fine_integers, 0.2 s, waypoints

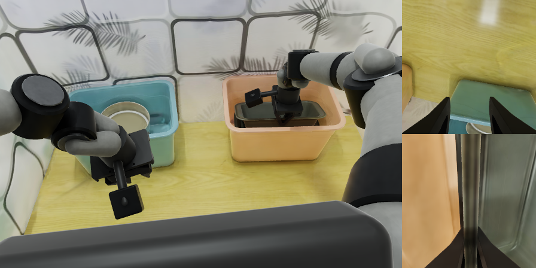R 527 -278 140, -2 -2 -100, 99 -12 -2, 8. L 290 93 296, 15 -14 -98, -14 98 -16, 34. Camera -48 -10 790, 65 -4 -76, -10 -99 -3
52736,-27848,13967,-23491,-20841,395,850,28961,9306,29606,-2209,29872,-2206,3397

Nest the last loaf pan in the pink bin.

52519,-27259,12197,-23156,-20849,504,0,28997,9360,29636,-2380,29830,-2233,3549
